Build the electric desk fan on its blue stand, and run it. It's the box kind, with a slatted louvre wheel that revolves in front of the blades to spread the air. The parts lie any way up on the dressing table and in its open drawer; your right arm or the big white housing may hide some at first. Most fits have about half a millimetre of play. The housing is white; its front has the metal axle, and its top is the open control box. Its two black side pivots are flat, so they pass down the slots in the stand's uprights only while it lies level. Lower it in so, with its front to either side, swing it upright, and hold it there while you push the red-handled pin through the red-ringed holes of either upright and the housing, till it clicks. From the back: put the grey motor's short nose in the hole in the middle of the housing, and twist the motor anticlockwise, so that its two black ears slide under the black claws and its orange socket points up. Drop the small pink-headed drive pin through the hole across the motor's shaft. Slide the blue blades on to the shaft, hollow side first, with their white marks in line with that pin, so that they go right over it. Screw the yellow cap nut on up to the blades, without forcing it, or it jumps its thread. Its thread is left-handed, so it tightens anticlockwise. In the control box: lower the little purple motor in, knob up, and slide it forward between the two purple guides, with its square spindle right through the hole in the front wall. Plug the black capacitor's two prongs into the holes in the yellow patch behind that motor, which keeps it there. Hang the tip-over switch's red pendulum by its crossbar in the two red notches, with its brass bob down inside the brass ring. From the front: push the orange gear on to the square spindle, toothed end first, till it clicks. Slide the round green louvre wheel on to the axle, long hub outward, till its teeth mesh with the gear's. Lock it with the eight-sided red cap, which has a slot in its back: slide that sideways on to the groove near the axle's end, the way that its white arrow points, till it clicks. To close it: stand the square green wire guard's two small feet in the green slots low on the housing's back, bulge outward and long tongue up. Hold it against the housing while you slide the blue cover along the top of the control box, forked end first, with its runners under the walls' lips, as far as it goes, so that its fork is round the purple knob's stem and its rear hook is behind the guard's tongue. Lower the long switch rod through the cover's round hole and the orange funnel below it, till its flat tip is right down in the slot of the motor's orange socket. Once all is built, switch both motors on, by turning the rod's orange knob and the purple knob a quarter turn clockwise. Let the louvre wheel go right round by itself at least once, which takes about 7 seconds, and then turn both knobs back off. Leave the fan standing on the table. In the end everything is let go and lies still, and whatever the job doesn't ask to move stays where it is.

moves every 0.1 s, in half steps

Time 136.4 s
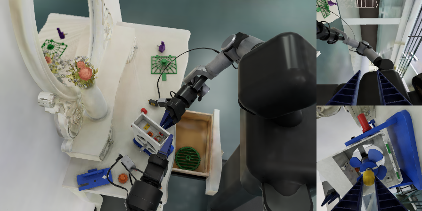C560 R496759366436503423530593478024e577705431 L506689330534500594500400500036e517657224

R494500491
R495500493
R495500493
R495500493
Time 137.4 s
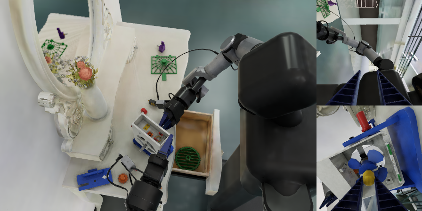C560 R495759364436503423531593478024e576706430 L506689330534500594500400500036e517657224

R495500495
R497498496
hold
hold
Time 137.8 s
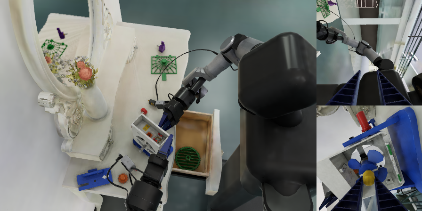C560 R494759363436503423531593478024e576706430 L506689330534500594500400500036e517657224

R500500498522498527490
R500500498545498554490
R500498500550498561490
R500498502550498561490
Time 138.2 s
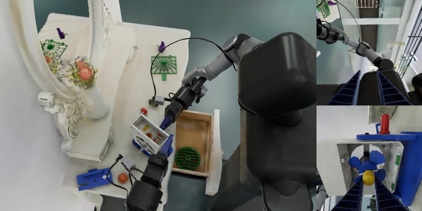C560 R494759363436504423493599511024e579707430 L506689330534500594500400500036e517657224

R500498500550498561490
R500498500550498561490
R500498502550500561490
R500498502548500559490
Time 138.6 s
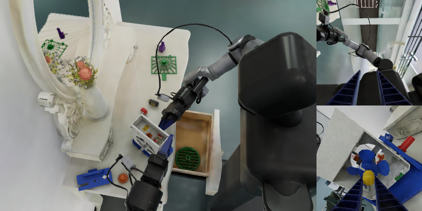C560 R494759362436503423450573545024e584708429 L506689330534500594500400500036e517657224

R500498500548498559490
R500498502550498561490
R500498502550498561490
R500498502550498561490
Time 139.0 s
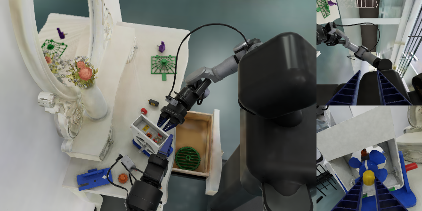C560 R494759362436503423425521563024e589710426 L506689330534500594500400500036e517657224

R500500502550500561490
R500500502548500559490
R500500502550498559490
R500498502550498561490
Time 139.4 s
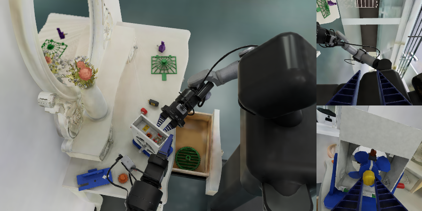C560 R494759362436503423429460558024e594714421 L506689330534500594500400500036e517657224

R500498502548498561490
R500500502548500561490
R500502502550500561490
R502502502550498559490e507512479
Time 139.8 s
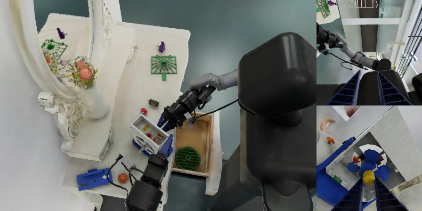C560 R493759361436503423459414531024e597718414 L506689330534500594500400500036e517657224

R502502502550498559490e503512479
R500502502550498559490
R501502504550498559490
R501502504550498561490
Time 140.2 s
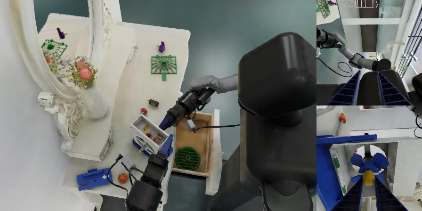C560 R493759361436503423504400493024e597721409 L506689330534500594500400500036e517657224

R501502504548500561490
R500502502548500561490
R501502504527500532490
R501502504505500505490
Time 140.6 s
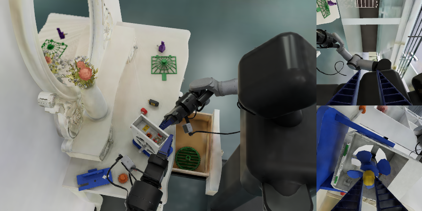C560 R493759361436502423535412468024e595723405 L506689330534500594500400500036e517657224

hold
hold
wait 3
R500502502500500500515
R500502502500500500515
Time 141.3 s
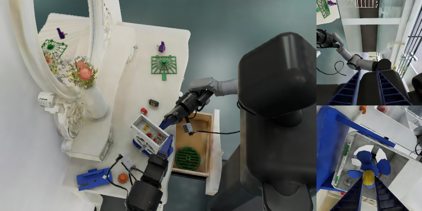C560 R494759362436502423535412468031e595723405 L506689330534500594500400500036e517657224

R500500500500500500512
hold
hold
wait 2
R500498498
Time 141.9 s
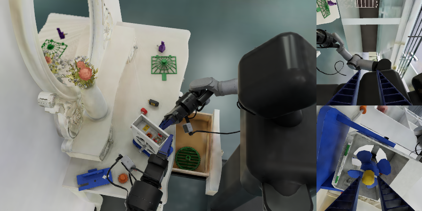C560 R493759362436502423535412468037e595723405 L506689330534500594500400500036e517657224

R498498498
R500498498472500464500
R500500498442502430500e514492512
R503500495437502423500e515490516
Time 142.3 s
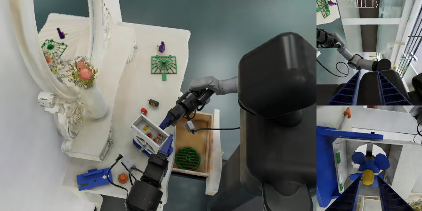C560 R493759362436503423501400496037e597721408 L506689330534500594500400500036e517657224

R504500497437502423500
R504498497435502425500
R503502495435502423500
R501500496437502423500
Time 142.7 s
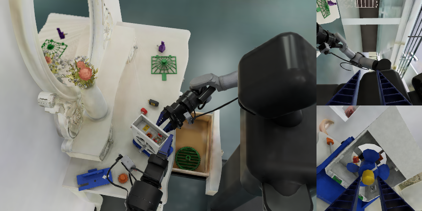C560 R493759362435502424447427543037e597718415 L506689330534500594500400500036e517657224

R501498496437502425500
R501500496437502425500
R501502496437500423500e469472545
R501500496435500423500e464472542
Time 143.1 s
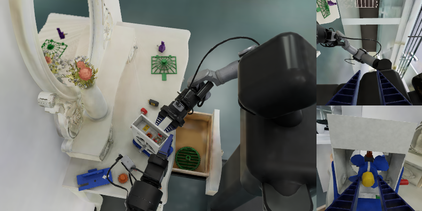C560 R493758362435502424424496565037e592712423 L506689330534500594500400500036e517657224

R502504498437502423500
R502506498437502423500
R502504498437502423500
R502504500437500423500
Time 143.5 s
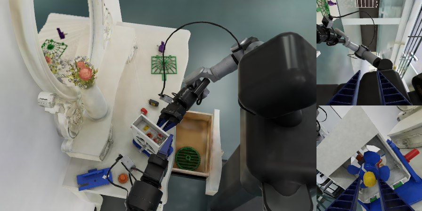C560 R493758361435503424445568549037e586709428 L506689330534500594500400500036e517657224

R502504500435500423500
R502504500465500459500
R502504500497500492500
hold
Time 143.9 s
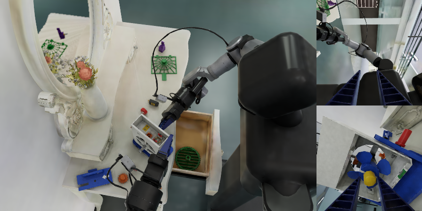C560 R493758361436503424466588533037e582707429 L506689330534500594500400500036e517657224

hold
R502502500500500500463
R500502500500500500463
R500500500500500500477
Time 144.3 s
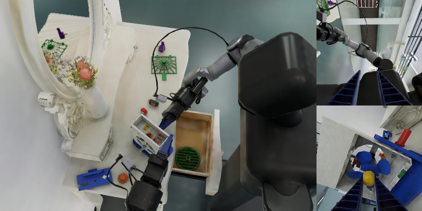C560 R493759362436504424466588533024e582707429 L506689330534500594500400500036e517657224

R500500500500500500478
R500500498498500500478
hold
hold
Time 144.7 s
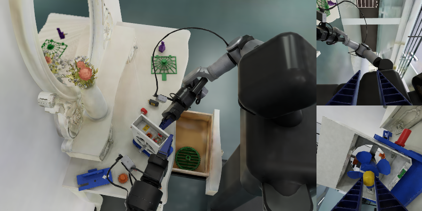C560 R493759361435503424466588532024e582708429 L506689330534500594500400500036e517657224

hold
hold
R500500500522498525490
R500498500542498548490
R500498498545498554490
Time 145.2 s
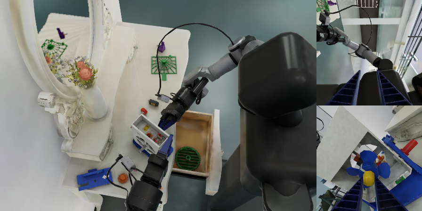C560 R493759361436504423450574545024e583708429 L506689330534500594500400500036e517657224

R500498498545498556490
R500498500543498554490
R500500498543500554490
R498500500545500554490
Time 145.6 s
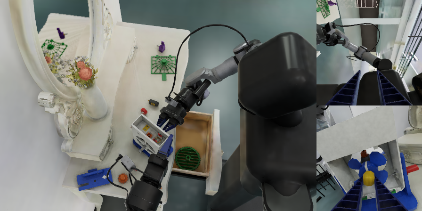C560 R493759361436503423425521563024e589711426 L506689330534500594500400500036e517657224

R498498500545498554490
R500498500545498556490
R498498500545500556490
R498498500545500554490
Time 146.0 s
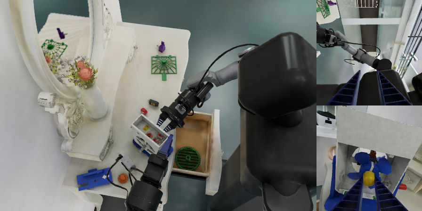C560 R493759361436503423427465559024e593714421 L506689330534500594500400500036e517657224

R498498500545500554490
R500498500545498554490
R500498500543498554490
R498498502523500531490
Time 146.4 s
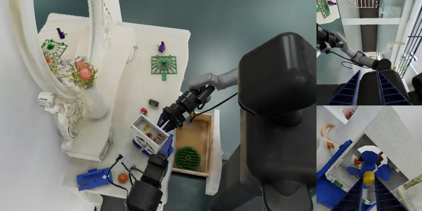C560 R493759360436503423447425541024e596717416 L506689330534500594500400500036e517657224

R498500502503502506490
hold
hold
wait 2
R500500500507500509490
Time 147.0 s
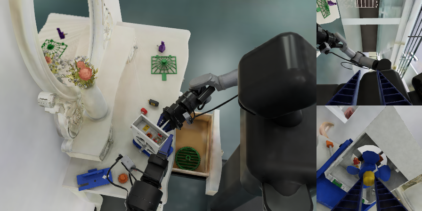C560 R493759360436502424451422539024e596718415 L506689330534500594500400500036e517657224

R500502500517500518490
R500502500518498521490
R500500500518498523490
R498500500522500527490
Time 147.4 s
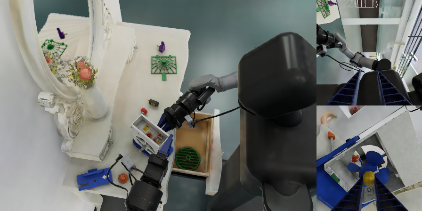C560 R493759360436502423465410526024e597719413 L506689330534500594500400500036e517657224

R500500500525500530490
R500500500515500516490
hold
hold
